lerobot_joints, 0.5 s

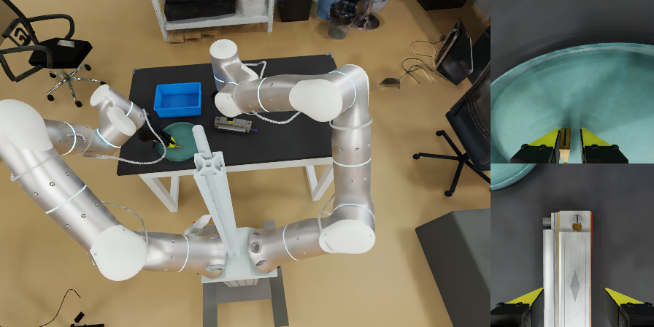R joints 53 -62 -26 97 -18 36 -26, 616 -25 84, 1 -2 -100, 96 -26 1, 55. L joints -22 -37 44 115 -14 52 -56, 518 280 24, -8 -49 -87, 99 -15 0, 16. Camera -173 -29 1036, 48 -3 -88, -9 -100 -2
{"right_j1.pos": 52.9, "right_j2.pos": -61.6, "right_j3.pos": -25.8, "right_j4.pos": 96.8, "right_j5.pos": -18.0, "right_j6.pos": 36.2, "right_j7.pos": -26.2, "right_grip.pos": 65, "left_j1.pos": -21.6, "left_j2.pos": -36.9, "left_j3.pos": 44.3, "left_j4.pos": 115.2, "left_j5.pos": -14.4, "left_j6.pos": 52.5, "left_j7.pos": -56.1, "left_grip.pos": 19}

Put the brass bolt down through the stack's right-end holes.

{"right_j1.pos": 48.4, "right_j2.pos": -45.2, "right_j3.pos": -26.3, "right_j4.pos": 117.8, "right_j5.pos": -16.6, "right_j6.pos": 60.3, "right_j7.pos": -33.6, "right_grip.pos": 36, "left_j1.pos": -21.6, "left_j2.pos": -37.0, "left_j3.pos": 44.3, "left_j4.pos": 115.1, "left_j5.pos": -14.4, "left_j6.pos": 52.4, "left_j7.pos": -56.2, "left_grip.pos": 0}
